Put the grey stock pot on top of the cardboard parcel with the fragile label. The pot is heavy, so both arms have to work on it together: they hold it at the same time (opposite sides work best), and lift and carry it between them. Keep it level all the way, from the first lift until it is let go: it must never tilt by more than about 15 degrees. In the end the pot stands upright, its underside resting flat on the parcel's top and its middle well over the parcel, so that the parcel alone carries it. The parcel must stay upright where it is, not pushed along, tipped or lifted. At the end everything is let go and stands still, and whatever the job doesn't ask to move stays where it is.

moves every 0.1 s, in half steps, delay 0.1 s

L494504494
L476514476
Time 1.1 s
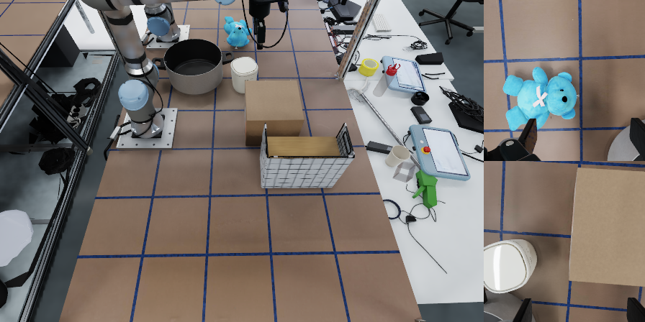C559 R518652476503600503509503400088 L510658602506600500500500400087

L446530452502498496500
L410550424504498494500
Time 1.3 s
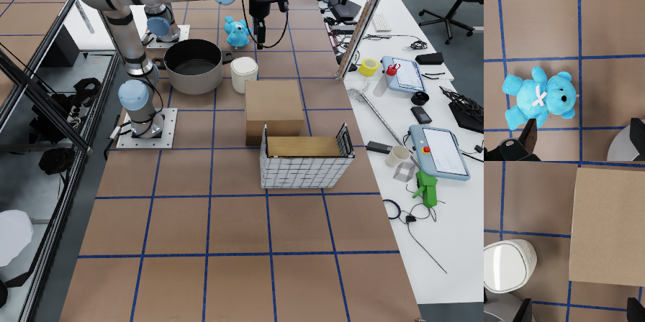C559 R518652476503600503509503400088 L509658601506600500500500400087

L372572400504498490500
L336594386504496488500
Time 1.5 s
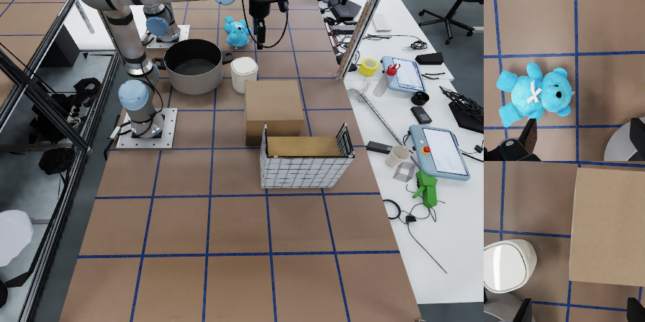C559 R518652476503600503509503400088 L505661597507600501500501400087

L304616380504496486500
L342596408502498488500
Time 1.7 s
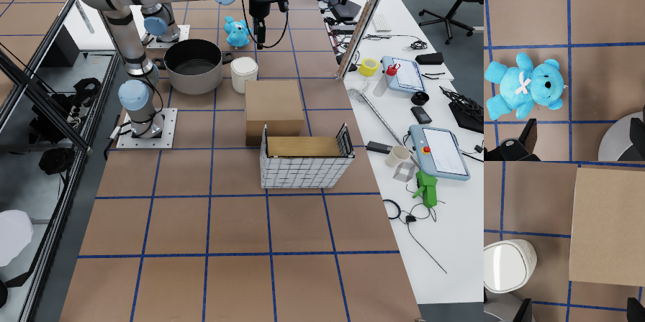C559 R518652476503600503509503400088 L496666590509600502501502400087

L324610416502496488500
L312622426500496486500
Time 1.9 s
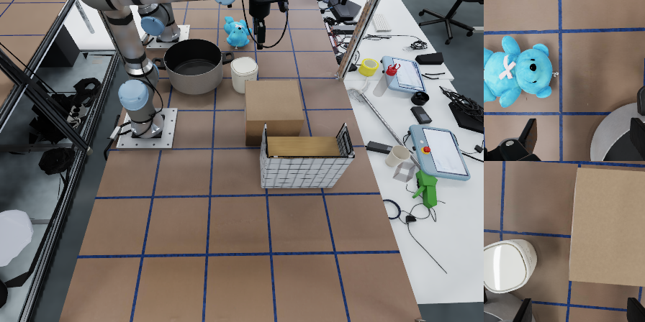C559 R518652476503600503509503400088 L485673584512599503502502400087

L292638434500496484500
L334612452500498486500
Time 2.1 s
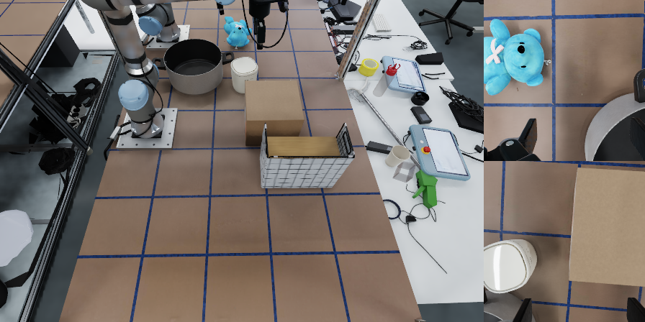C559 R518652476503600503509503400088 L474679579514599503503503400087

L332618464498498486500
L338620476498498488500
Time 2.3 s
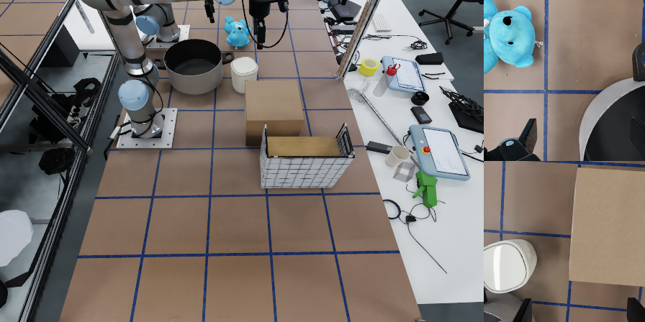C559 R518652476503600503509503400088 L462687575517598503503502400087

L344620484496496488500
L358610492496496490500
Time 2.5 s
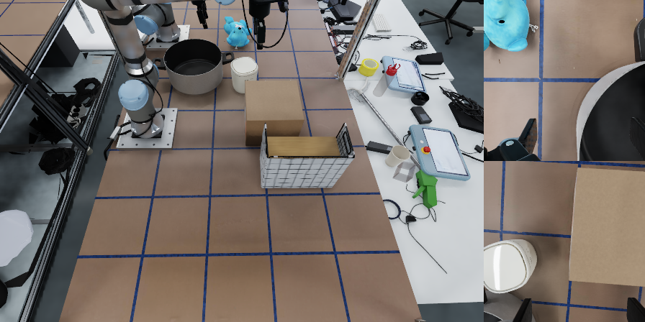C559 R518652476503600503509503400088 L453694574520598503504502400087

L392588498496498492500
L428558500498498494500
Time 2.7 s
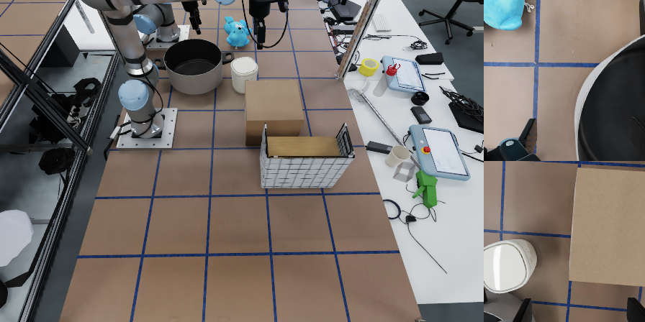C559 R518652476503600503509503400088 L444701573522598502505501400087

L458534502
L478518502
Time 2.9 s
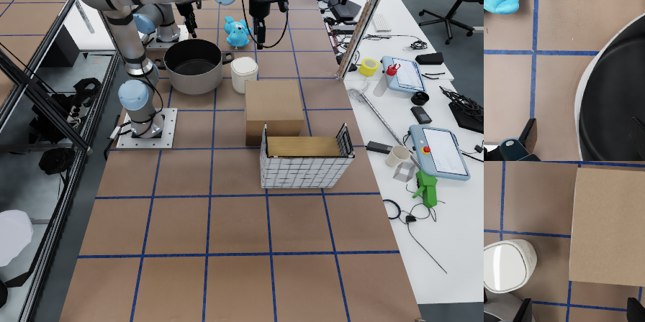C559 R518652476503600503509503400088 L439705573523597501505500400087

L490508500
L496504500
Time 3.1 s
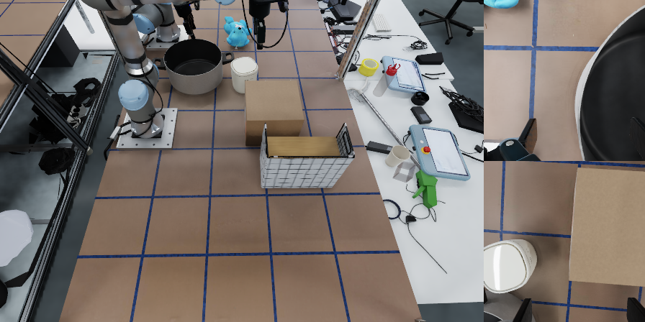C559 R518652476503600503509503400088 L437706573524597501505500400087

hold
hold
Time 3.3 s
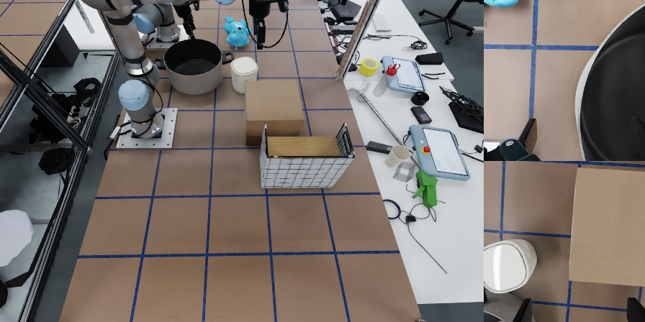C559 R518652476503600503509503400088 L437706573524597501505500400087

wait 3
R494504506
R474516520
R444536540
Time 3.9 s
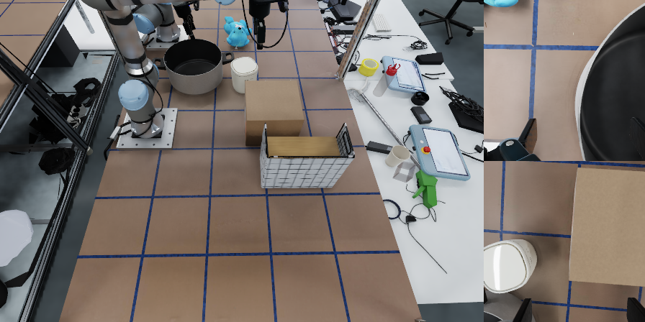C559 R518652476503600503509503400088 L437707573524597501505500400087

R406560564500502502500
R368586582
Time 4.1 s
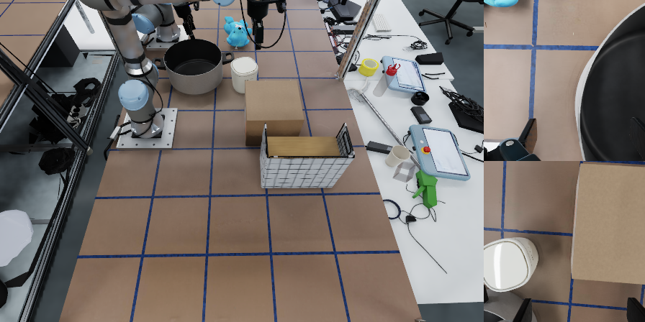C559 R515654478503600503509503400088 L437707573524597501505500400087

R330610596498504502500
R298634600
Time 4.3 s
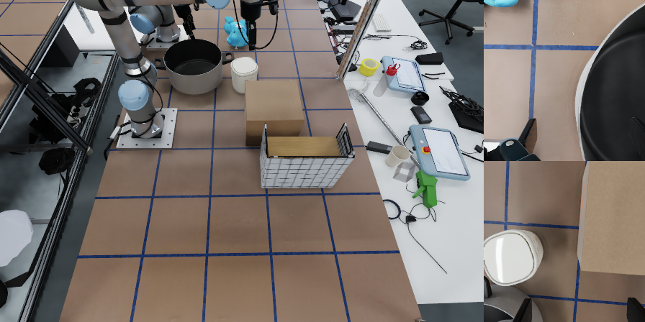C559 R508659482502600503509503400088 L437707573524597501505500400087

R334608576
R316622570498502502500
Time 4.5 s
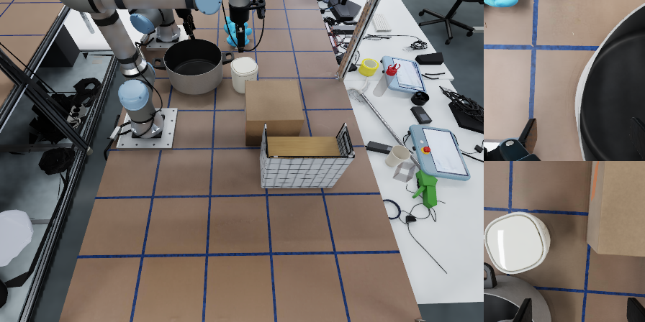C559 R497666489502600503508503400088 L437707573524597501505500400087

R302636560496502504500
R280654554
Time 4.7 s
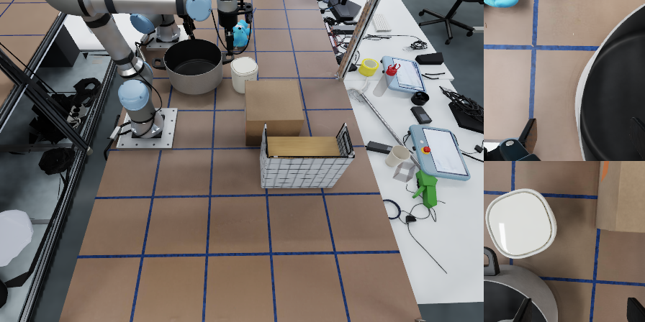C559 R486673493502600502508502400088 L437706573524597501505500400087

R322624538
R318630528498504502500
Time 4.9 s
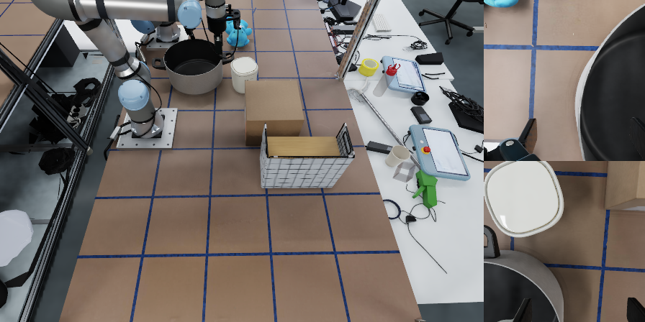C559 R474682496501600502507502400088 L437706573524597501505500400087

R324628518
R328628510
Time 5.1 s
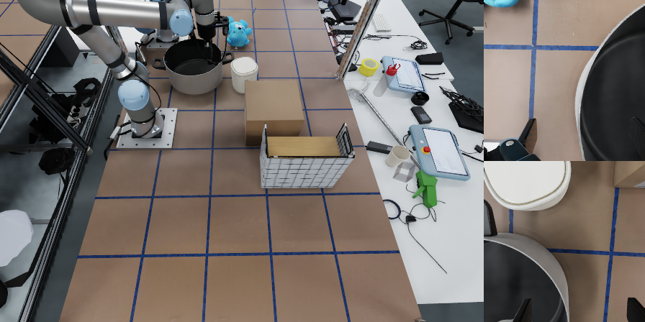C559 R463689498500600501507501400088 L437706573524597501505500400087

R344618504498504500500
R378592498
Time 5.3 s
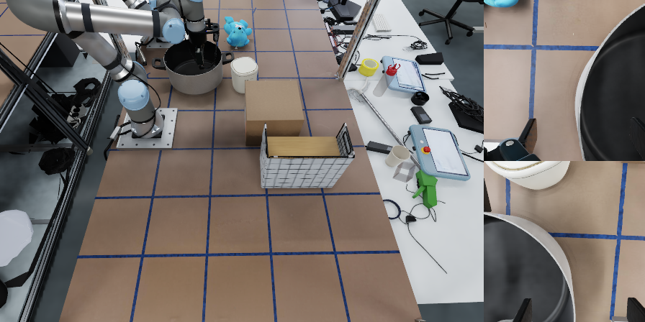C559 R453697499500600501506501400088 L437707573524597501505500400087

R418562498
R452536498
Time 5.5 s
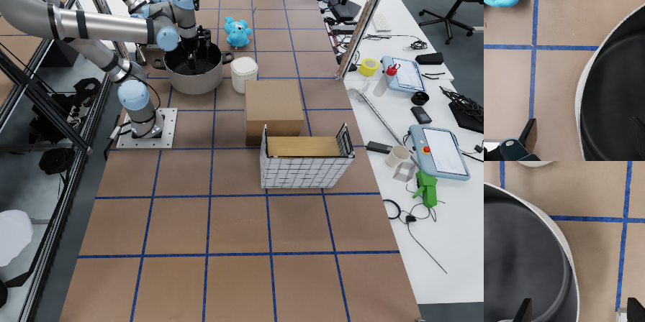C559 R445703499500600501505501400088 L437707573524597501505500400087

R476518498
R488508498
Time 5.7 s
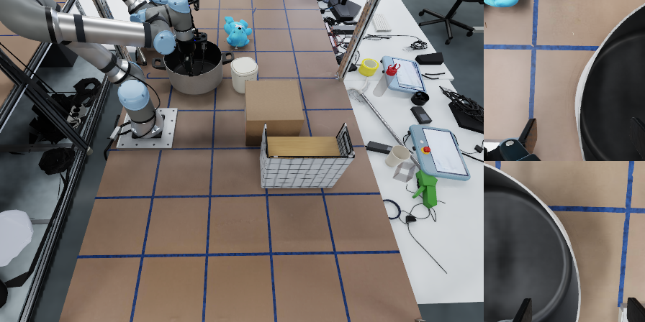C559 R441706499500600500505500400088 L437707573524597501505500400087

R496504498
hold
